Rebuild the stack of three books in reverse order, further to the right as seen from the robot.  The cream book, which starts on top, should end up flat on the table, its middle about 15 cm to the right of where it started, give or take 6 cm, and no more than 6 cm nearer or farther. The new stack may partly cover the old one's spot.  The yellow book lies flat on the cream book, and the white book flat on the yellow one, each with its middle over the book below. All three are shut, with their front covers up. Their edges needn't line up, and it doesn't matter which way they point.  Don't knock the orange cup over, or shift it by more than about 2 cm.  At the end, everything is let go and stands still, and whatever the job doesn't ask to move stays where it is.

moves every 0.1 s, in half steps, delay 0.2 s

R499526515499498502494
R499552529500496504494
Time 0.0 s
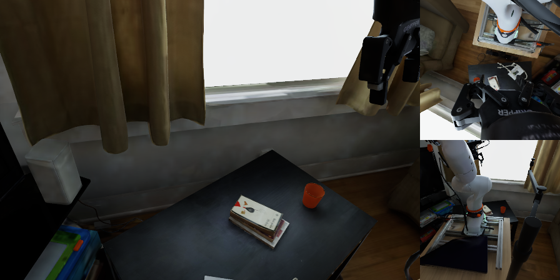C537 R576547345529595490419519445089e616478250

R500578543499496506495
R502572539499496506500
R506576541498494508493
R506576546498494508493
R507584551500492509494
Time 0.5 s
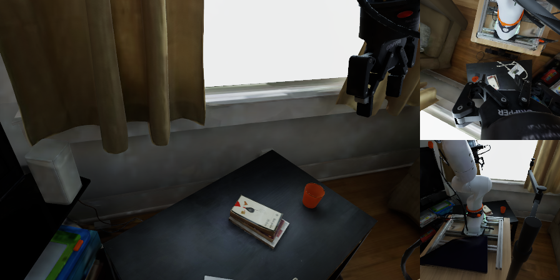C537 R575556349527596489419517444082e615476253

R507570542499494506500
R508572545499494506494
R507574547499494506494
R506582553501492507495
R509570543500494504500
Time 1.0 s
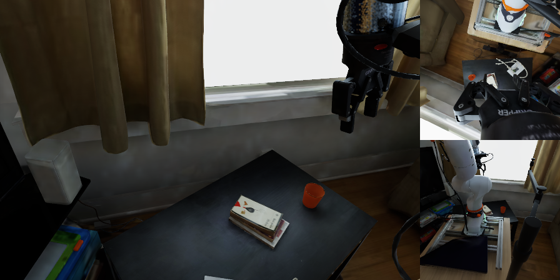C537 R575569357523597489420512442072e613473261

R508574545500494504494
R507576547499492506494
R507584551501492507494
R509570543499494506500
R508572545499494506494
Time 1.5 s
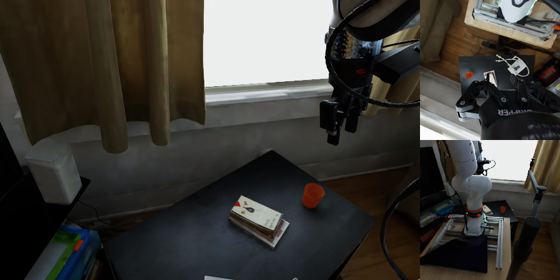C537 R574582364519598489421509439063e609471271

R507576547499492506494
R506582553501492507495
R507570544499494506500
R507572547499494506494
R506574550499494506494
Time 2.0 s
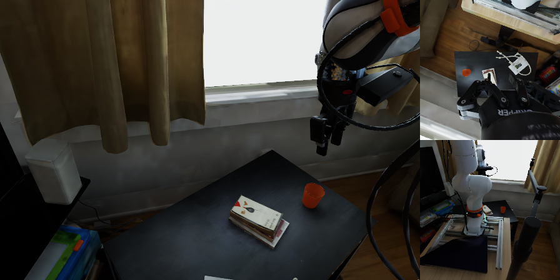C537 R574596371515598489422505437057e605470284

R504580558501492507494
R503566551499494506500
R503572551499494506493
R501574555498494508493
R498582560499494511495
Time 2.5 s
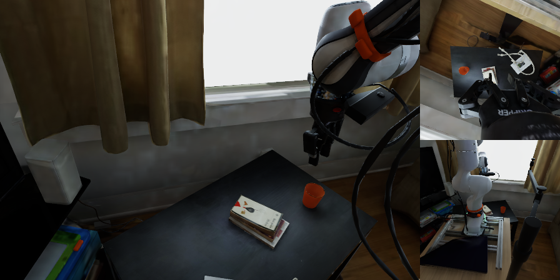C537 R575610378512599489424502435050e600471297

R498568551498496508500
R500574552498496508494
R498576555500494509494
R498584560499494511494
R498570551500496509500
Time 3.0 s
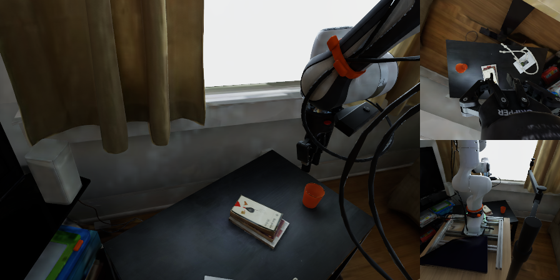C537 R575622385509599488426499433041e596476312

R500574552498496508494
R498578555500496509494
R496584559499494511494
R496572552500496509500
R496576552500496509494
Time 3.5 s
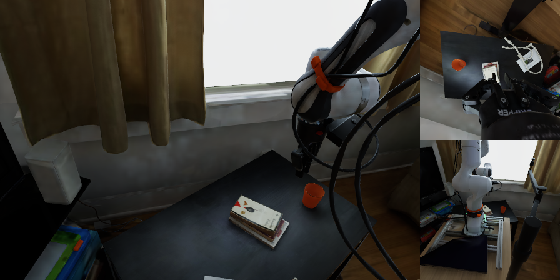C537 R575634392506599487428496431031e594482324

R492578554499494511494
R490584558499494511494
R492572550499496511500
R493576553499496511494
R492580554501496512494
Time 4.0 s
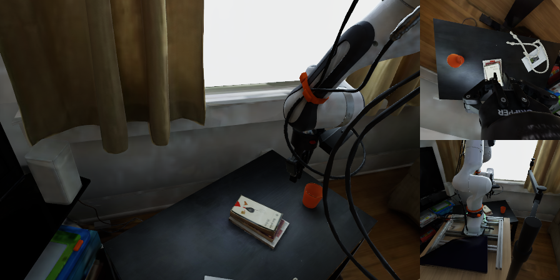C537 R576649400502599486431492429025e593493338

R492586559501494512494
R494574551502496510500
R493578553502496510494
R492580554501496512494
R491586561501496512494
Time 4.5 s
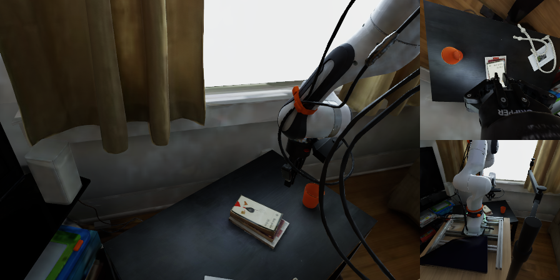C537 R576662407498599485433488427019e594504349

R491572552501496512500
R493578553501496512494
R492582554501496512494
R492584559501496512493
R492574550499496511500
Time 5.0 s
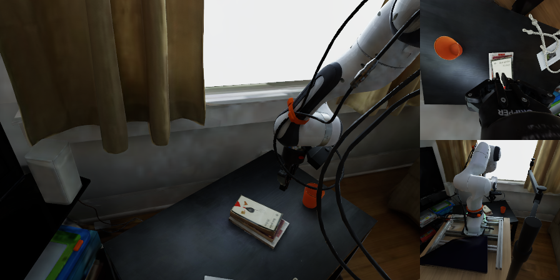C537 R576675415495599485435485425010e596517357

R492568546499496511494
R493560539497496510494
R493550535496496507494
R493542530496496507500
R494534524496496507500
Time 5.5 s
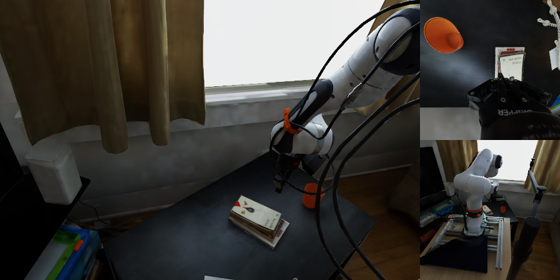C537 R575688422491599486438483424000e598531362

R494528520496498507500
R496522516497498505500
R497520514495498504500
R498518512495498504500
R498518512495498504500
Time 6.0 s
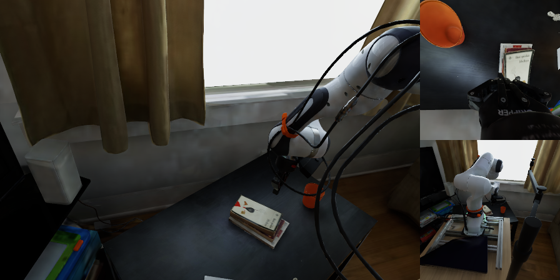C537 R575694426489598486439482423000e599538364

R497514510497498505500
R497510505497498505500
R498504504495498504500
hold
hold
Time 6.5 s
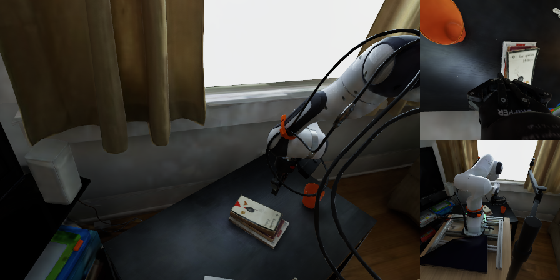C537 R575697427488598485439481423000e599542364

hold
hold
hold
hold
hold
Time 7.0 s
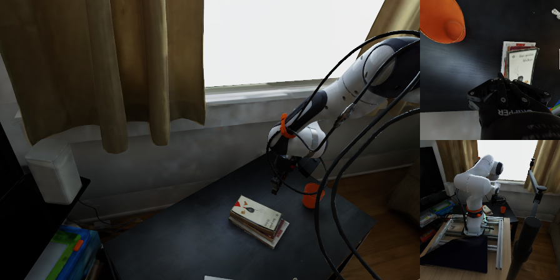C537 R575696428488598484440479423000e600543364

hold
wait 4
R494528495
R487558491
R485566490
R481578493503498499500
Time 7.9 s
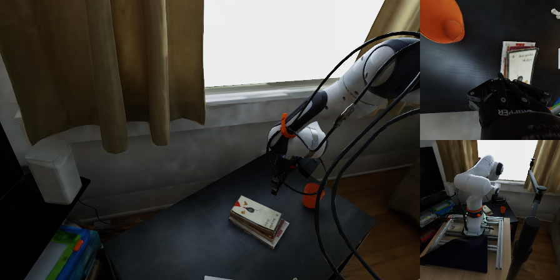C537 R574697427487598483440478423000e600544364

R481582497
R482570500505498498500
R484558501507498499500
R484538501508500497500
R483522498508500497500
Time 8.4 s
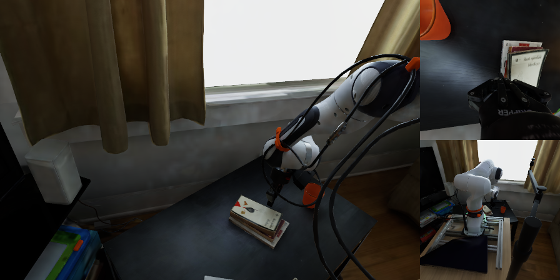C537 R571710423486597480441476423000e598554365

R480512492508500497500
R473506482508500497500
R469506473505500498500
R467506465
R466508457
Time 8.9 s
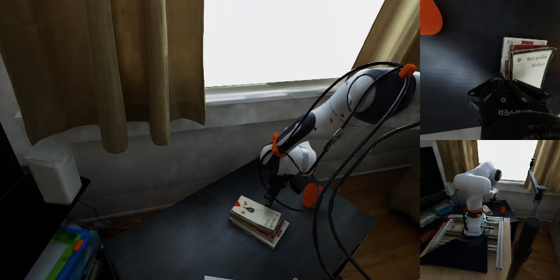C537 R569713422486597482441477422000e597557364

R469508459
R468508457
R469508455
R470508453
R469508450
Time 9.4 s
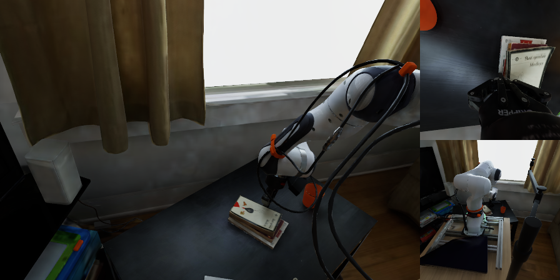C537 R567712421486598483442478421000e596556364

R470508449
R473508452
R478508455
R481508459
R484508462
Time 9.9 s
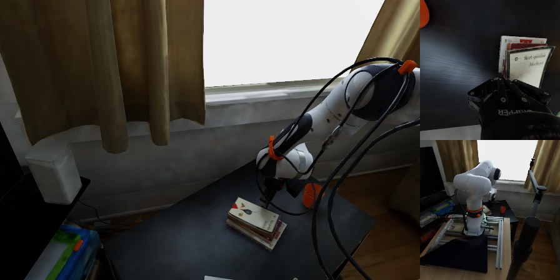C537 R565712419486598483442478421000e595555364

R484508462
R484508462
R484508462
R484508462
R484508462
R484508462
R484508462
R484508462
R484508462
R500500500500500500500
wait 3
R510498507501502498500
R519496516499504497500
R526500525
R529502531
R526514525
R519522516
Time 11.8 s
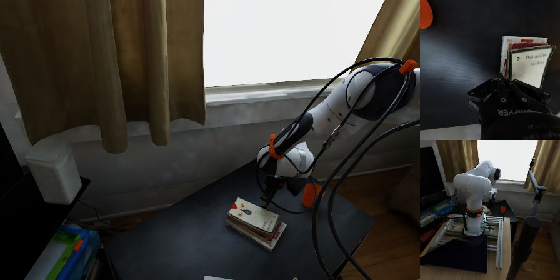C537 R566712421486598483442478422000e596555364

R509524505
R502522496
R497516489
R491508486
R484504483
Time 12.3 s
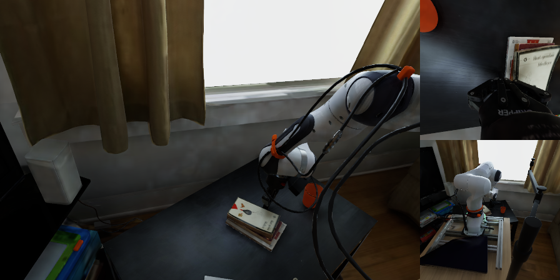C537 R568714422486597483440477423000e597558364

R482502479
R481500472
R483500471
R483500467
R483500467
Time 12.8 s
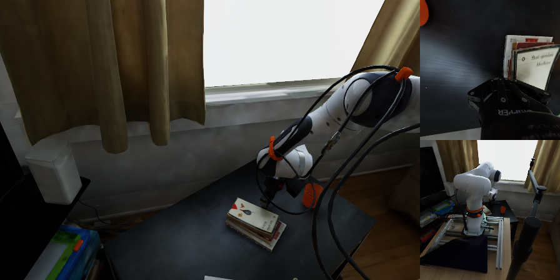C537 R566715421485597482441477422000e596559364

R484500462
R481500459
R480500456
R480500456
R483500459
